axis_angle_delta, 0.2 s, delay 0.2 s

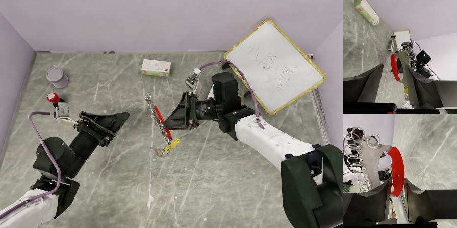R 387 7 128, 6 96 -27, 20 -28 -94, 27. L 383 140 178, 89 -45 -9, -9 -36 93, 52. Camera 147 -9 746, 40 1 -92, 1 -100 -1

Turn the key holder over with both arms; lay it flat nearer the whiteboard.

right position: 0.2 -1.2 5.8; rotation: 0.85 0.33 -0.41 16.8; gripper: 0.0
left position: 1.8 -4.9 2.9; rotation: -1.00 -0.01 -0.09 15.2; gripper: 5.2
